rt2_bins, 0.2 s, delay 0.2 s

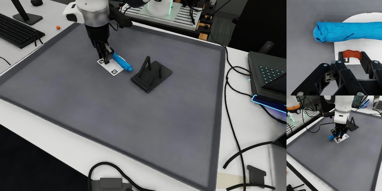R 561 -31 23, -4 -10 -99, 41 91 -10, 36. Camera 903 304 414, -52 -23 -83, -43 90 2

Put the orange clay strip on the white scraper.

0 128 128 128 128 128 128 240
